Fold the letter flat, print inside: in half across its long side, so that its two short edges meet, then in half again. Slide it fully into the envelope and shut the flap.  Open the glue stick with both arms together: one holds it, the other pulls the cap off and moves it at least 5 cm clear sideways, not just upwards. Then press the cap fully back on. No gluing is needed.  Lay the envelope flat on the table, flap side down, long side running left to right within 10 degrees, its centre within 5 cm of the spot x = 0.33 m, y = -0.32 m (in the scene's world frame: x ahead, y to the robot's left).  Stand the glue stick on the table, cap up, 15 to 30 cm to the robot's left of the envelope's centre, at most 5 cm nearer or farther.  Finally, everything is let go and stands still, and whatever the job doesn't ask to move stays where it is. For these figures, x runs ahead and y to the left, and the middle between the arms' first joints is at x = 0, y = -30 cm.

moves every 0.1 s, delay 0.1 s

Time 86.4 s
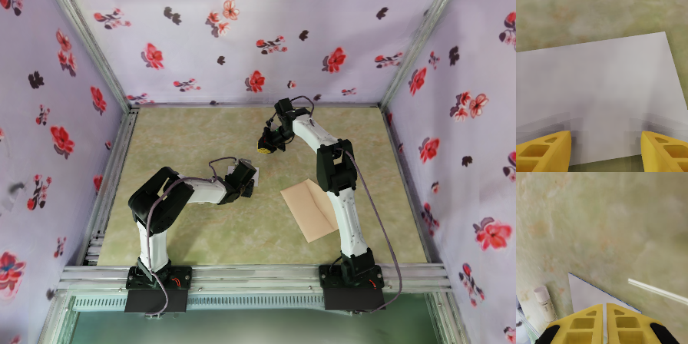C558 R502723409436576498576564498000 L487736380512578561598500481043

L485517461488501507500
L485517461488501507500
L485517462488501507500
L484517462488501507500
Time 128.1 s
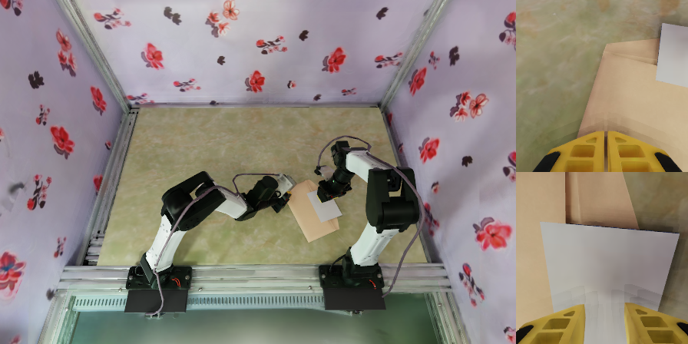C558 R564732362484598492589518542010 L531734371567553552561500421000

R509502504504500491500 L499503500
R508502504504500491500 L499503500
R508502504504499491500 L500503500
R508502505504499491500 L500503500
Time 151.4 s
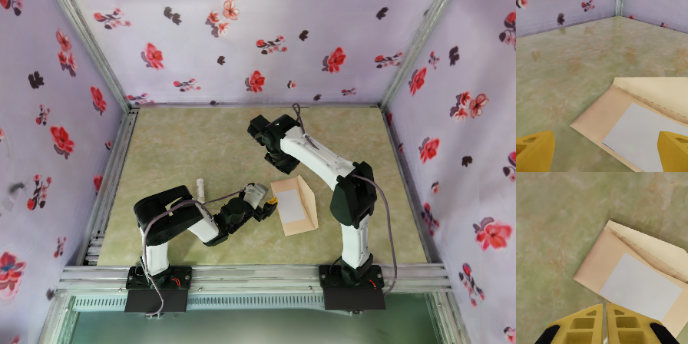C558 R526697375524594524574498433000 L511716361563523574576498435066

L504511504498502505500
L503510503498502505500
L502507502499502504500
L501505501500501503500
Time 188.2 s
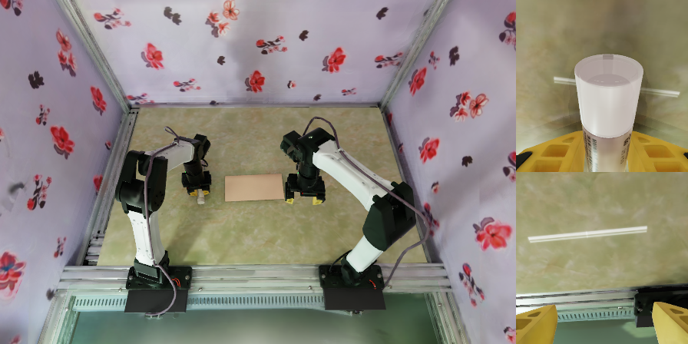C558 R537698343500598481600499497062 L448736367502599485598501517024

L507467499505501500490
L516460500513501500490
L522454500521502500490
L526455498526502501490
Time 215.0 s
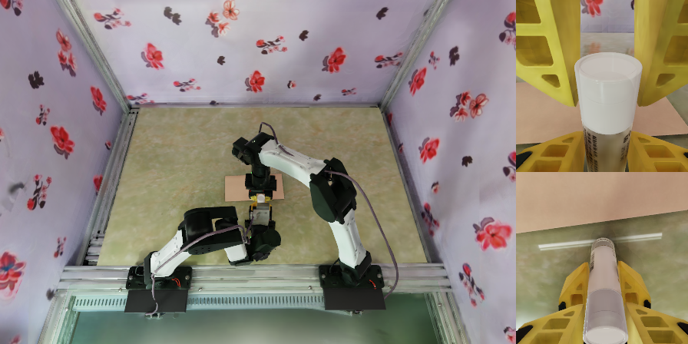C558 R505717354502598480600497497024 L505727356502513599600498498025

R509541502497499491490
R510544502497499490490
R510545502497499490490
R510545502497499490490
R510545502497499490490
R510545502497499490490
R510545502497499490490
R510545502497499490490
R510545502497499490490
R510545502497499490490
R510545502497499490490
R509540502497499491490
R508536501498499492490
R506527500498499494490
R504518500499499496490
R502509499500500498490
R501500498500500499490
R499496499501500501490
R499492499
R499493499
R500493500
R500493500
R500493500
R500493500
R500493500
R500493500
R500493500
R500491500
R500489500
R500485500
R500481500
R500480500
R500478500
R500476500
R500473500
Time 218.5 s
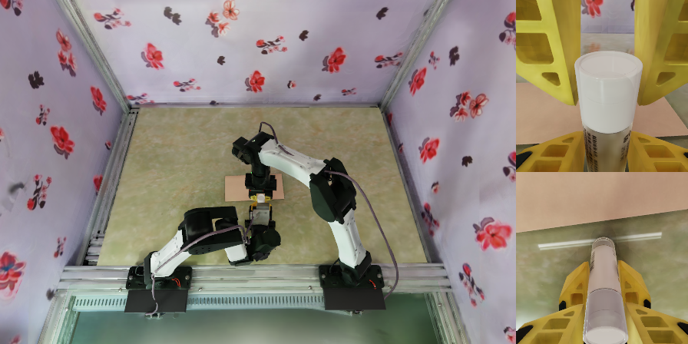C558 R505717354502598480600497497024 L505726356502512599600497498025

R500472500 L500502500
R500470500 L500503500
R500471499 L500504499
R500473499502500503490 L499505499
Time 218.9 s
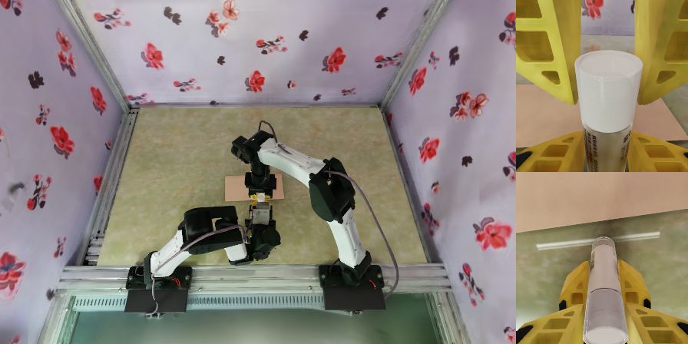C558 R505716354504598480600496497024 L505725356502511599600495499025

R499474499502500503490 L499505498499500503490
R499474499502500503490 L499506498499500503490
R499474499502500503490 L499506498499500503490
R499474499502500503490 L499505498499500503490
R499475499502500503490 L498507498498501504490
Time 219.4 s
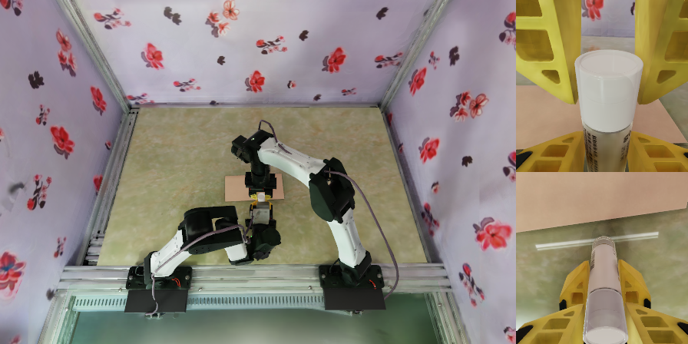C558 R505715354505598480600495497024 L506725357502511599600494499025

R498478499501500504490 L497509498498501505490
R499491499501500503490 L498502498
R503508495497500498490 L498501498
R504517496496500496490 L498501498
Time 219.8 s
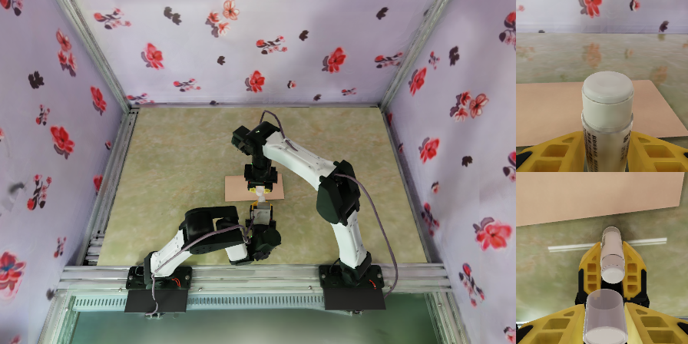C558 R504705355497599485600502497024 L505727356502512599600498498025

R504517496496500496490 L498501499
R503515497497500497490 L498501498
R501512500 L498501498
R499509502 L498501498
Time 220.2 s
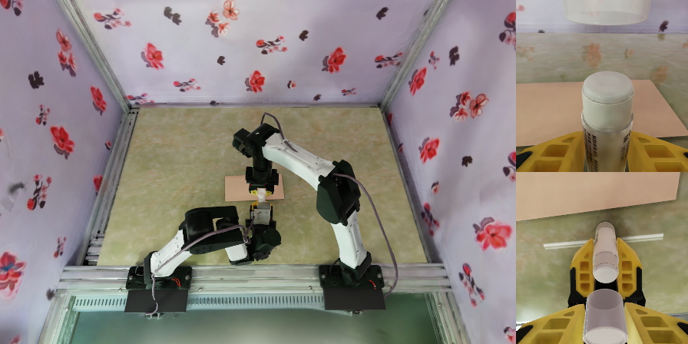C558 R505707353500598482600499497024 L505727356502512599600498498025

R498507503 L498501499
R497504503 L498501499
R497501503 L498501498
R498500503 L498501498
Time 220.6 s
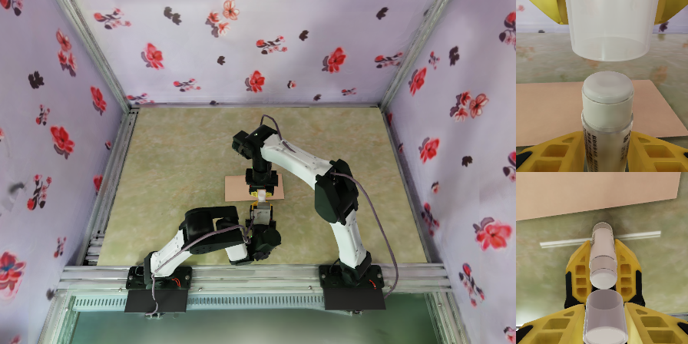C558 R505709353502598481600498497024 L505727356502512599600498498025

R498500502 L498501498
R498500501 L498501498
L498501498
L498501498
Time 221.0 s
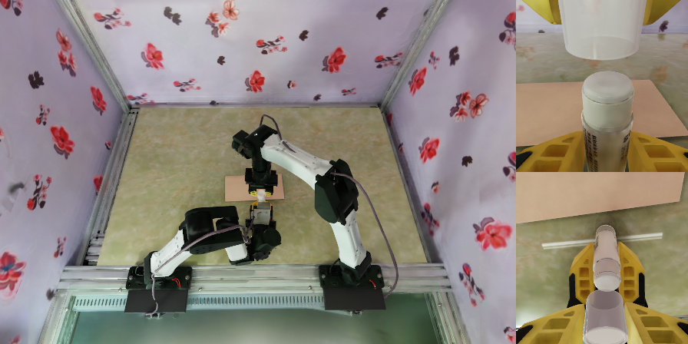C558 R505709354501598482600499497024 L505727356502512599600498498025

L498501498
L498501498
R501500499 L498501499
R502501498 L498501499
R503503496 L498501498
R503503495 L498501498
R501503497 L498501499
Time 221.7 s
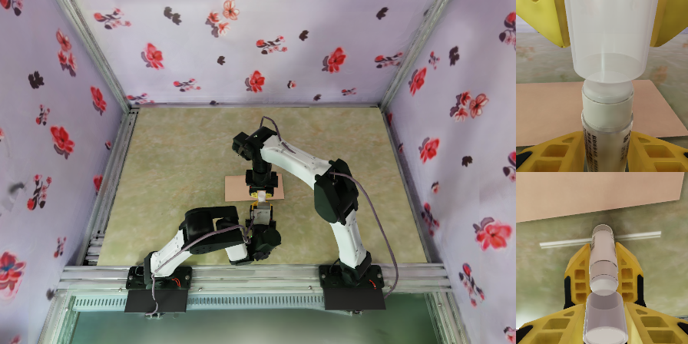C558 R505711353502598481600498497024 L505727356502512599600498498025

R501503496 L498501499
R501504494 L498501498
R501504493 L498501499
R502507494499500499490 L498501499
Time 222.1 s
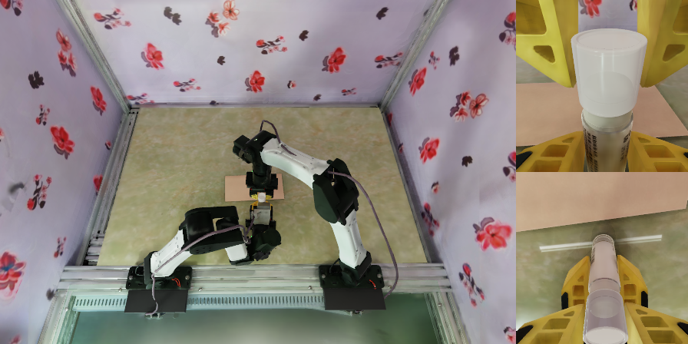C558 R505715354502598482600498497024 L505727356502512599600498498025

R504512494498500498490 L498501499
R506519495498500496490 L498501499
R507525496497500494490 L497501499
R508527496497500494490 L498501499
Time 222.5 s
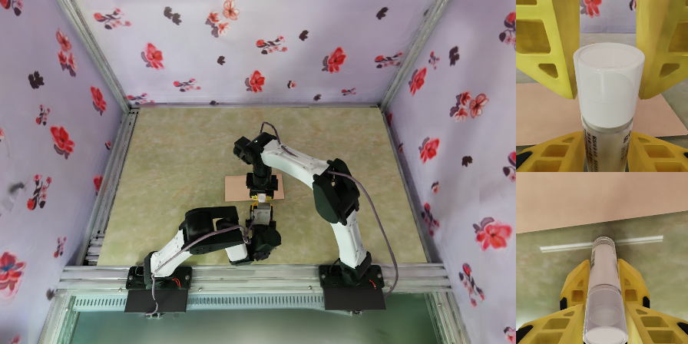C558 R505716354501598483600499497024 L505727356502512599600498498025

R509531496496500492490 L498501499
R509535496496500492490 L498501499
R500500500500500500490 L498501499
R500500500 L498501499
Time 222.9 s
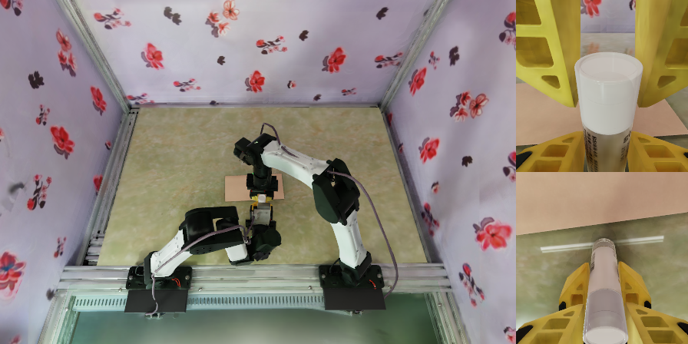C558 R506717354501598482600499496024 L505727356502512599600498498025

R500500500 L497500499
L497500499
L498501499
L498500499
L497500499
L497500499
L498500499
R500498499 L497501499
R501496497 L497500499
R501494496499500499490 L498500499
R501493494 L498500499
R501492494 L497501499
R501493494 L497501499
R501493494 L497500499
R501493494 L497500499
R501493494 L497500499
R501493495 L497500499
R501493495 L497501499
R501493495 L497501499
R501493495 L498500499
R501493495 L498501499
R501493495 L498501499
R501494495 L498501499
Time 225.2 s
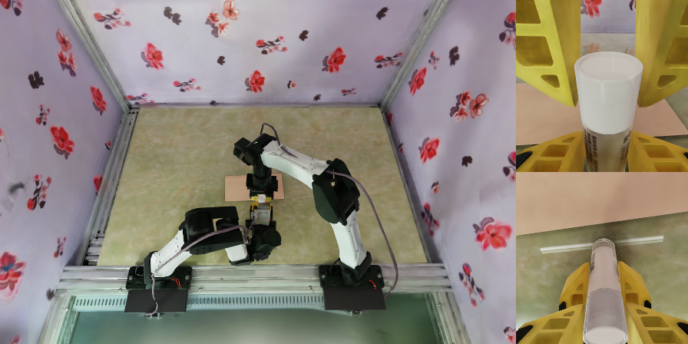C558 R505717354501598483600498496024 L505727356502512599600498498025

R501494496 L498501500
R501495496 L498501500
R501495497 L498501500
R501495497 L497501501
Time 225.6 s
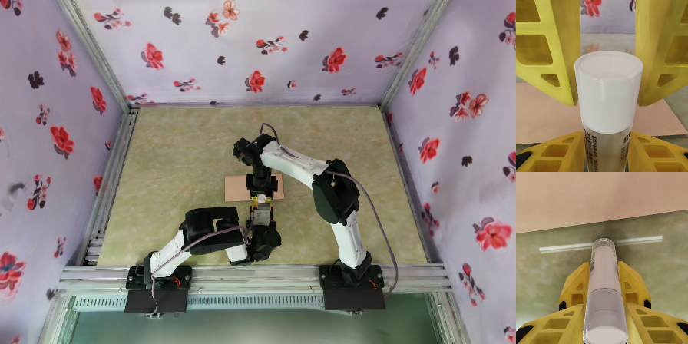C558 R506717353502598483600497497024 L506727356502512599600497498025

R501495497 L497501501
R500495498 L497502501
R500496499 L497502501
R500496499 L497502501
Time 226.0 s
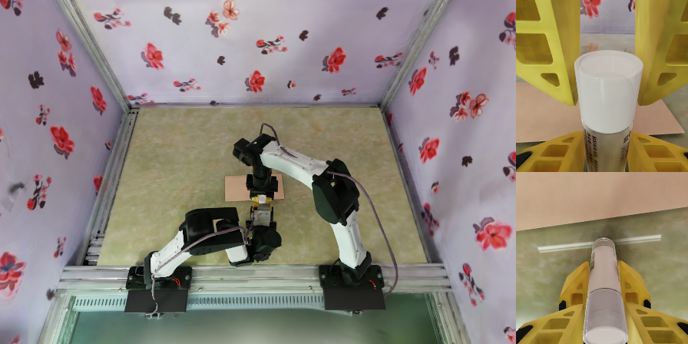C558 R506717353502598482600497497024 L506726355503512599600497498025

R500496499 L497502501
R500496499 L497502501
R500497499 L497502501
R500497499 L497503501
R499497499 L496503501
R499499500 L496503501
R499501501 L496503502
R499504502 L496503502
R498507502 L496503501
R498509503 L496503501
R498510503 L496503502
R498512504 L496503502
R498512504 L496503502
R498512504 L496503502
R498512504 L496503502
R498512504 L496503502
R498512504 L496503501
R498511504 L496503502
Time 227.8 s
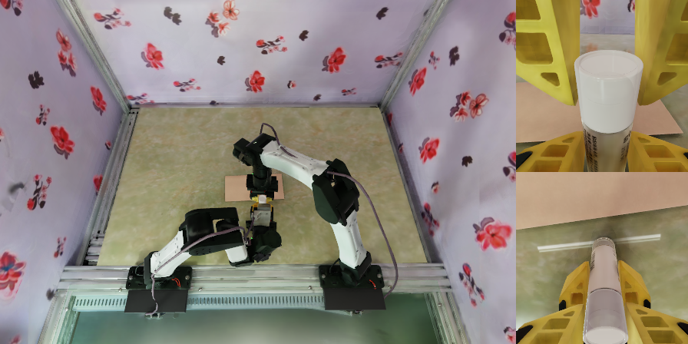C558 R506717353502598482600497497024 L506726355503512599600497497025

R498510504 L497502502
R499509504 L498501502
R499509504 L498501502
R499508503 L498501502
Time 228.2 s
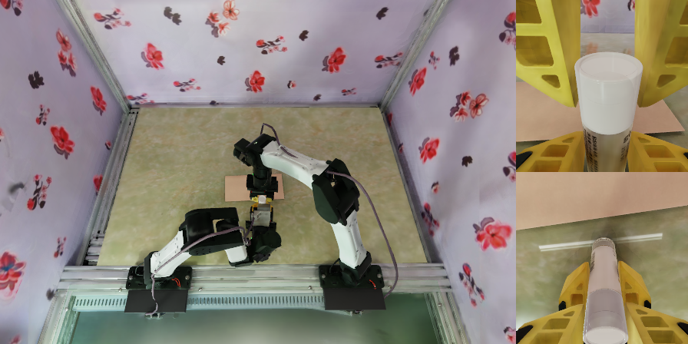C558 R506717353501598481600498496024 L506727355503512599600497497025

R498508503 L498501502
R498508503501499500536 L498501502
R499508503501499500536 L497501502
R499507504501500500529 L498501502
R500503507503500499500 L497501502
R500501507503500499500 L497501502
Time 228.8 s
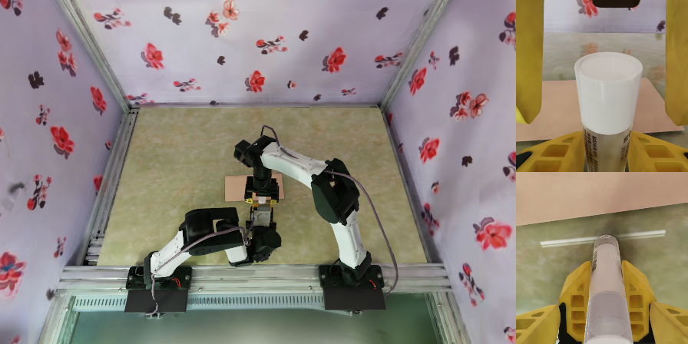C558 R505719352500598479600499497059 L506727355503512599600497497025

R501501505503500498500 L497501502
R501499505503500498500 L498501502
R502497504 L497501502
R502491505 L497501502
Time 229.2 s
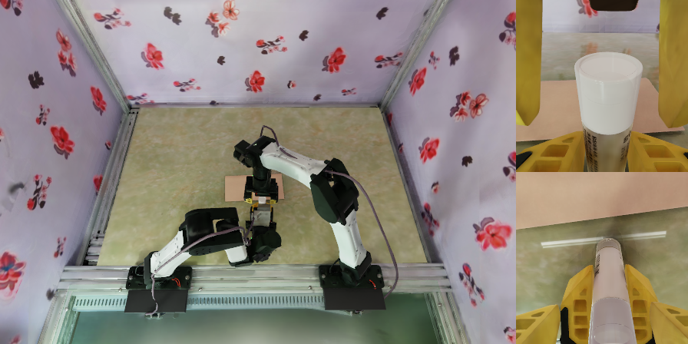C558 R505719352500598479600499497059 L506727355503512599600497497025

R501484504 L498501502
R508477503 L497501502
R517473499 L498501502
R534475494499500497500 L497501502
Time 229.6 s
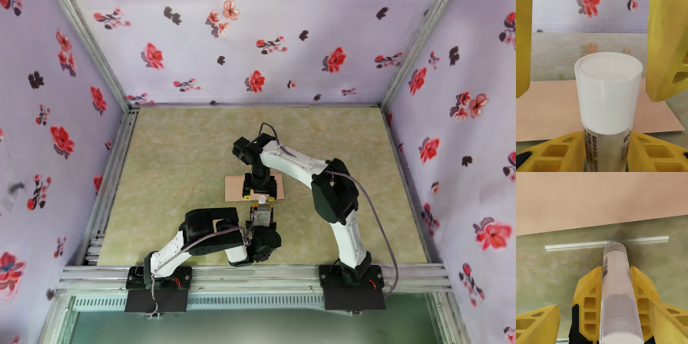C558 R504717354499598481600500497059 L506727355503512599600497497025

R545473493 L497500502
R544474494 L497500502
R546475493 L498497502
R551479491500499497500 L496495502
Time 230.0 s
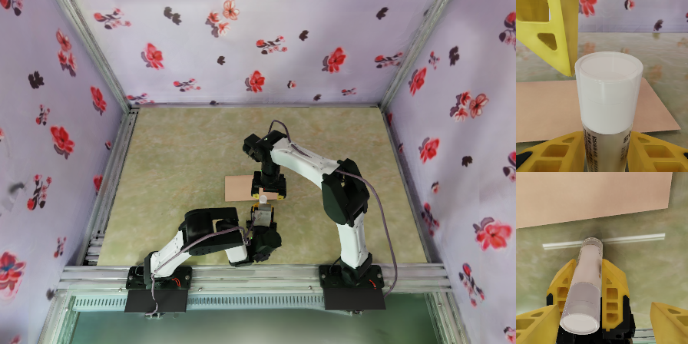C558 R511714354497598482600503497059 L507727355505513599600498495025

R556479490499500496500 L495493502
R565477489499500493500 L490487503501495500490
R572476487499500491500 L483481505502491500490
R559481485498498493500 L484478505502491499490
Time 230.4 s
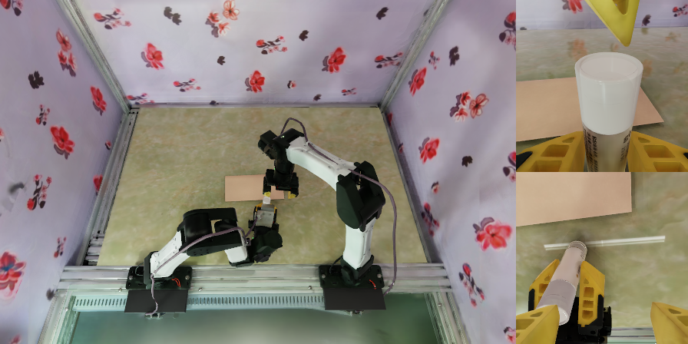C558 R525711354497598482600503494060 L509727354510516598599500490025

R544485486499497496500 L487471505503492498490
R536487487499497497500 L489464505504492496490
R528489488499498497500 L480460506504490494490
R521488490499498498500 L473457508505489492490
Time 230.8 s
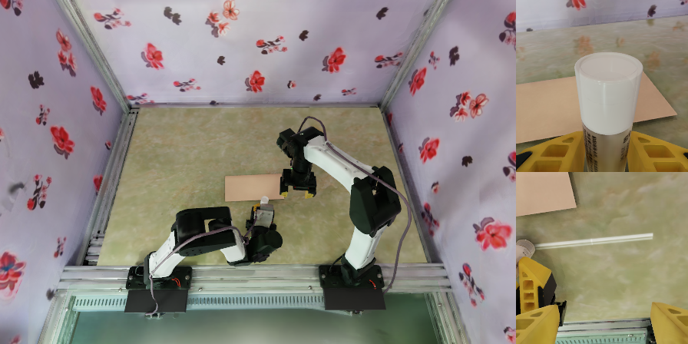C558 R535709353498598481600501495060 L506726353508519598599508490025

R514489490 L462459510506487490490
R512490490 L454463511507486489490
R511490490 L459467510507486489490
R511490490 L459466510508486488490
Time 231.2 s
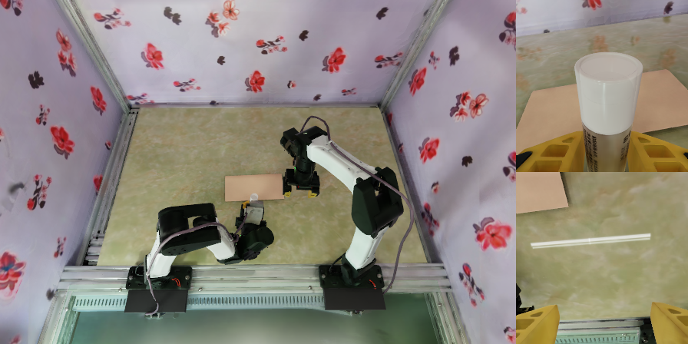C558 R536708353499598481600501497060 L494723354502521598599512496025

R510492491 L459464511508486486490
R507495494 L460464510509486486490
R504499497 L460465513509485485490
L460466514510484485490
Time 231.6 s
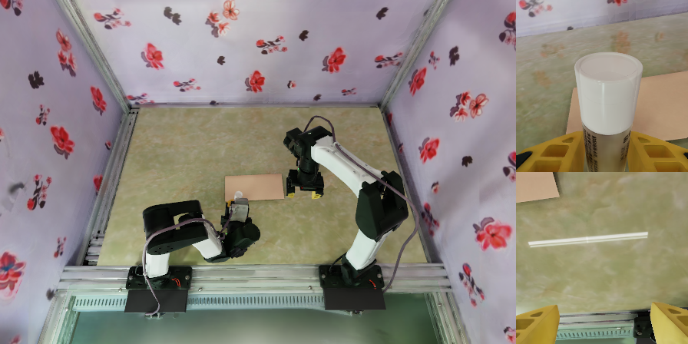C558 R539706351500598481600500497060 L481722356495521598599513502025

L465467514510485485490
L465468518511483485490
L466470522511481485490
L469470522511482486490
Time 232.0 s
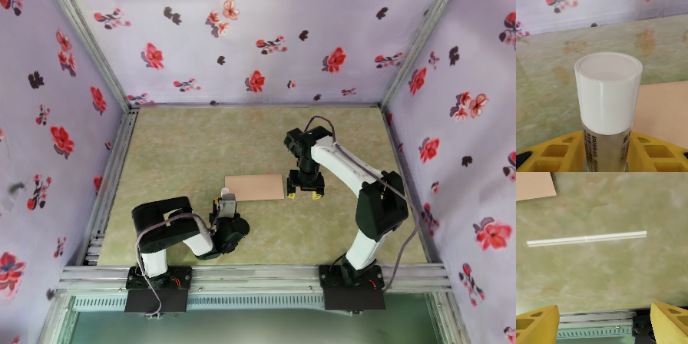C558 R539706351500598481600499497060 L469722359483522596598514514025

L468472523512482487490
L467473524512481488490
L471474522512483488490
L471477522511483490490
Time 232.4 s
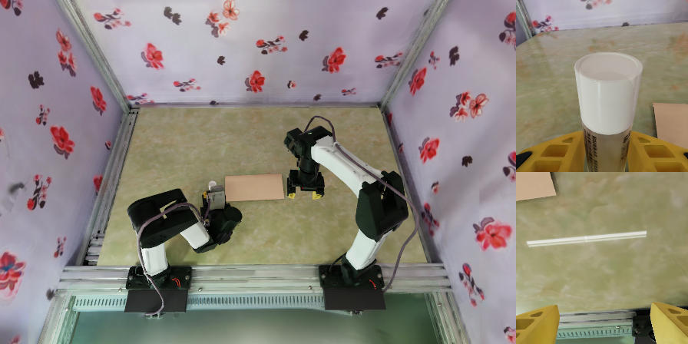C558 R539706351500598481600499497060 L458722365469521593595512529025

L474479522511484491490
L475481522511484492490
L486479518512488491490
L493479517513491491490
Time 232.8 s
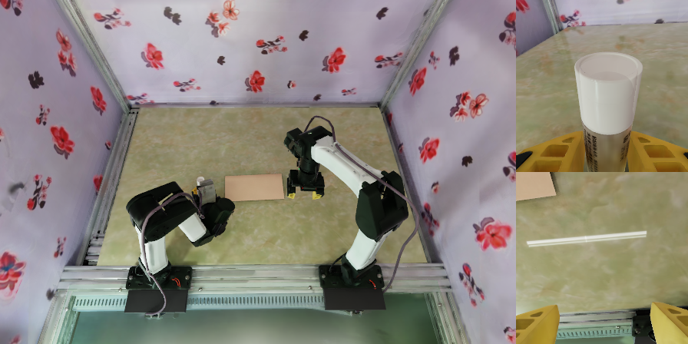C558 R539706351500598481600499497060 L448724368458522588590514540025

L496479517514492491490
L495481518514491491490
L498477517514492491490
L502476515514494490490
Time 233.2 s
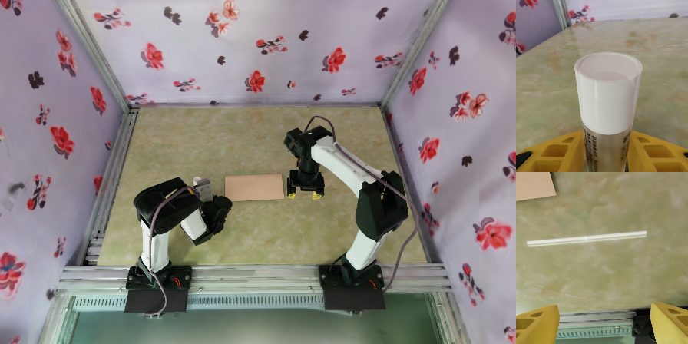C558 R539706351500598481600499497060 L446727370454521586589514544025

L504478513514495490490
L503482512513495491490
L503483512513495492490
L503485511512495493490
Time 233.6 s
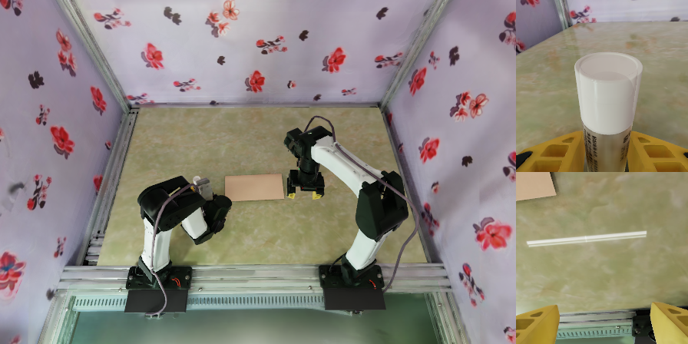C558 R539706351500598481600499497060 L446727371454520587589510545025

L502487510510496493490
L502487509509496494490
L502487508508497495490
L502487508507497495490
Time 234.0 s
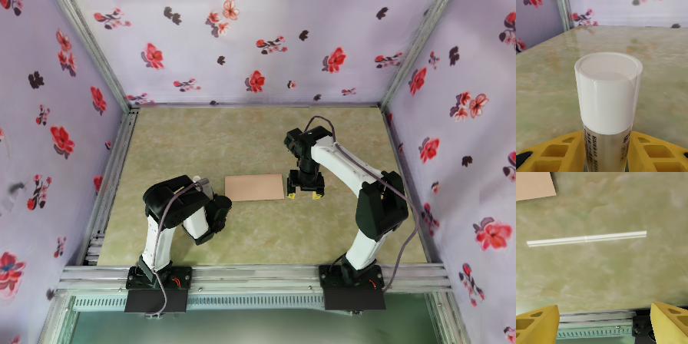C558 R539706351500598481600499497060 L446727371453518587588507546025

L502487508507497496490
L502487508507497496490
L502487508507497496490
L502487507506497496490
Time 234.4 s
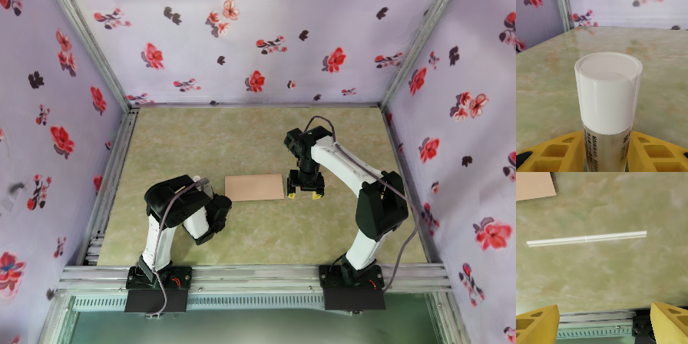C558 R539706351500598481600499497060 L446727372453518587588507546025

L501488505506497496490
L500489504505498496490
L499490502505498497490
L499491501504498498490
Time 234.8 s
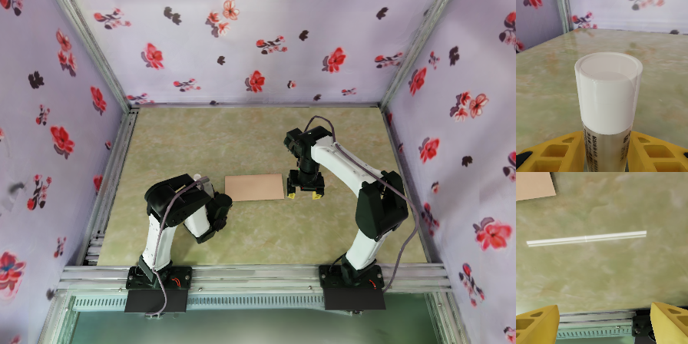C558 R539706351500598481600499497060 L446726373453516587588504547025

L500493500503498499490
L499495500
L500496500
L500497500
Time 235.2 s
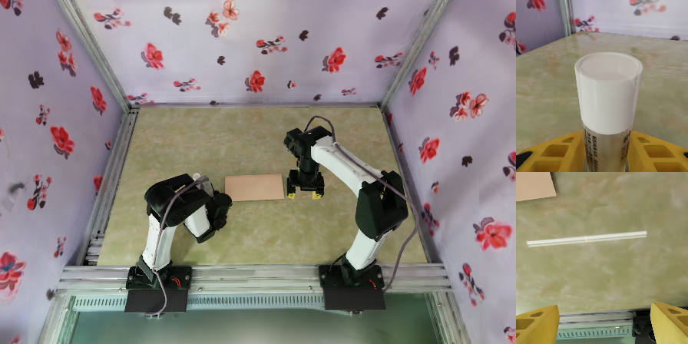C558 R539706351500598481600499497060 L446724373452515586587503548025

L501497500
L501498500
hold
hold
